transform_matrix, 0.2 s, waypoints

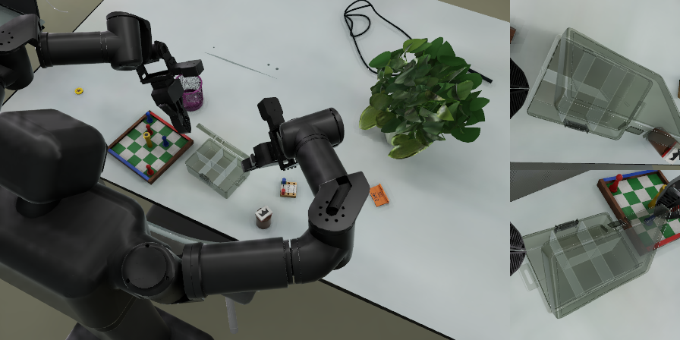R 418 -182 146, -7 56 -82, 76 -51 -41, 0. L 462 38 121, -26 -48 -84, -92 -15 37, 0. Camera -166 -492 1236, 46 23 -86, 44 -90 0
right matrix: 0.648 0.759 -0.066 0.418 0.652 -0.508 0.563 -0.182 0.393 -0.407 -0.824 0.146; gripper: 0.000
left matrix: 0.302 -0.918 -0.257 0.462 -0.863 -0.148 -0.484 0.038 0.406 0.367 -0.837 0.121; gripper: 0.000

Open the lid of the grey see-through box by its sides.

right matrix: 0.456 0.853 0.255 0.409 0.693 -0.520 0.499 -0.119 0.558 -0.051 -0.828 0.146
left matrix: 0.123 -0.973 -0.193 0.458 -0.918 -0.038 -0.394 0.034 0.376 0.226 -0.899 0.109
